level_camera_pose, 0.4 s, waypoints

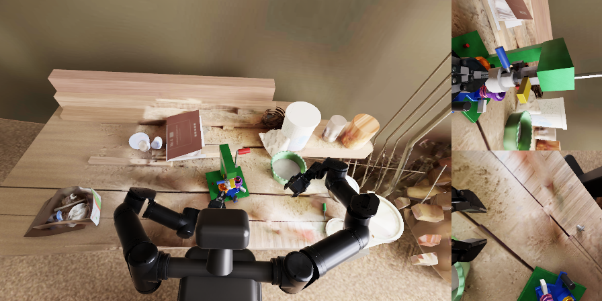R 362 1168 532, -34 94 -8, -65 -17 74, 42. L 6 1139 499, 33 22 92, 93 11 -36, 0. Camera 1276, 2 83 56, 100 -2 0
R591792383466594492435483574042 L502785375533522592593511464000

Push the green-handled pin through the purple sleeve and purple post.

R620795376487599499411488544041 L523787383523516596595517474000
